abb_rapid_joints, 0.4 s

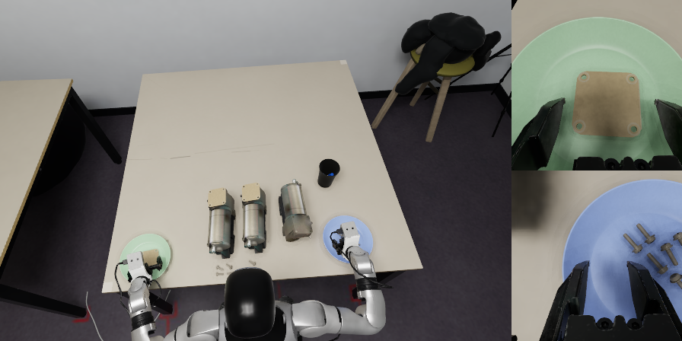R joints 3 -69 -15 -5 61 51 16, 269 -319 54, 63 10 -77, 13 -99 -2, 33. L joints 16 59 33 -2 -55 41 -10, 254 386 37, 77 13 -63, 17 -98 1, 81. Camera -86 -8 1174, 52 -2 -85, -7 -100 -2
T_ROB_R: MoveAbsJ [2.6,-68.7,-15.2,-5.2,61.4,50.9,16.5], vmax, fine, tool0;
T_ROB_R: g_MoveTo 33.5;
T_ROB_L: MoveAbsJ [16.4,59.3,32.7,-2.4,-55.2,40.9,-10.4], vmax, fine, tool0;
T_ROB_L: g_MoveTo 80.9;

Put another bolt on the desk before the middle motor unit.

T_ROB_R: MoveAbsJ [-0.6,-67.4,-14.0,0.4,60.8,51.0,14.0], vmax, fine, tool0;
T_ROB_R: g_MoveTo 34.6;
T_ROB_L: g_MoveTo 81.8;
